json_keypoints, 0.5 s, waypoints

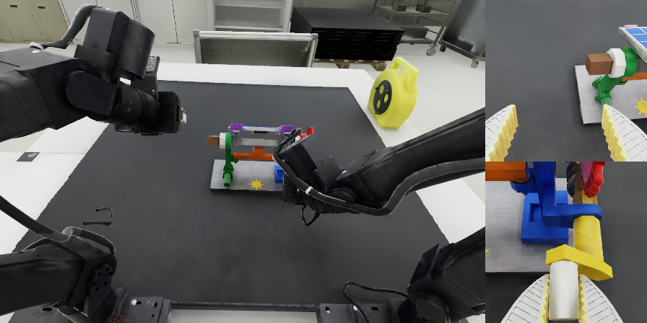R 280 -102 89, 78 0 -63, 1 -100 1, 14. L 274 182 251, 76 -14 -63, -10 -99 10, 49. Camera -155 38 522, 76 -1 -65, 2 -100 4
{"right": {"points": [186.8, -101.5, 164.1, 280.0, -84.8, 88.5, 280.2, -119.0, 88.9]}, "left": {"points": [182.9, 198.9, 326.6, 271.1, 148.1, 254.3, 277.8, 216.7, 247.4]}}

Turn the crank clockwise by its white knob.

{"right": {"points": [185.5, -89.7, 154.4, 276.2, -72.0, 76.4, 276.8, -101.6, 76.1]}, "left": {"points": [183.0, 198.9, 326.6, 271.1, 147.8, 254.2, 277.9, 217.2, 247.3]}}
